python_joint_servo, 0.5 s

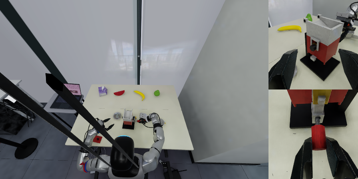R joints -68 -40 49 52 30 -1 76, 351 -90 69, 6 76 -65, 100 -9 -2, 18. L joints -2 62 20 -20 -59 25 -43, 290 154 190, 63 -77 -11, -78 -63 1, 60. Camera -76 -66 1005, 67 3 -74, 1 -100 -3
right.servo_j([-1.185, -0.694, 0.855, 0.908, 0.529, -0.010, 1.323])
right.gripper.move(0.018)
left.servo_j([-0.043, 1.076, 0.356, -0.354, -1.030, 0.437, -0.746])
left.gripper.move(0.060)

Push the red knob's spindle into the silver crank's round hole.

right.servo_j([-1.190, -0.661, 0.857, 0.909, 0.532, 0.010, 1.301])
right.gripper.move(0.000)
